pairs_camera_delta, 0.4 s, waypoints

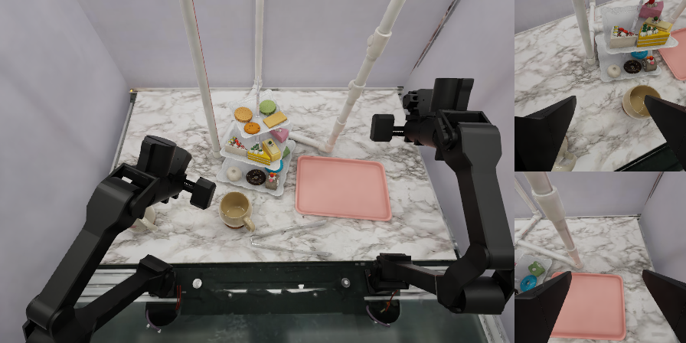R 357 -115 690, 2 -26 96, 100 2 -2, 84. L -171 14 686, 22 -14 97, 92 37 -16, 82. Camera 850, 0 -49 -87

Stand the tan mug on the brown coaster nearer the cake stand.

R: position x=+0 y=+0 z=+0 rotation rx=-0.1 ry=+0.1 rz=+0.0 grip=+2 | L: position x=-12 y=-7 z=-12 rotation rx=-2.0 ry=-0.1 rz=-2.8 grip=+4
